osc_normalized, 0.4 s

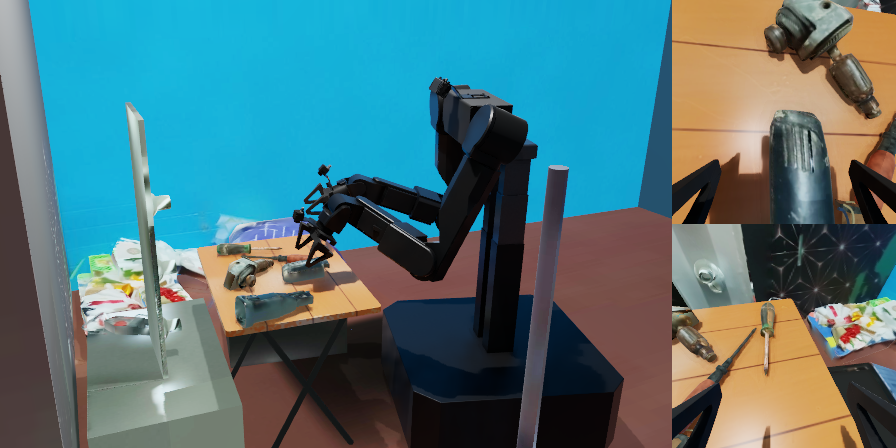R 436 -240 139, 93 -2 -37, -2 -100 1, 99. L 471 24 85, 61 2 -79, 21 -97 14, 99. Camera 591 1778 817, -11 -93 -34, -99 12 0

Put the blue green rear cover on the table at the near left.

[0.000, 0.000, 0.000, 0.000, 0.000, 0.000, -0.98, -0.022, -0.071, -0.004, -0.002, 0.041, 0.022, -0.98]
